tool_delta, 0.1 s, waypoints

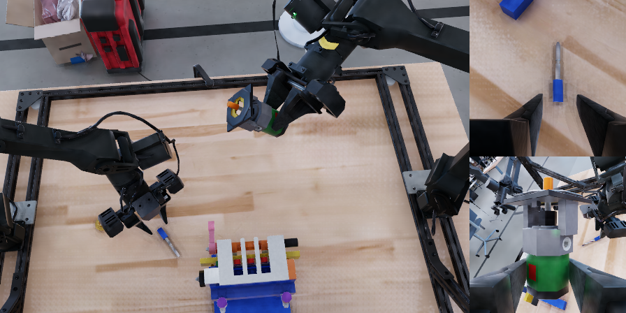R 54 594 356, -65 38 -66, -42 55 73, 40. L -177 871 261, 31 85 -42, -78 -2 -62, 33. Camera 904, -1 90 44, 100 1 0

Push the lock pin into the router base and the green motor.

R500500501500500500460 L495500521500501500498
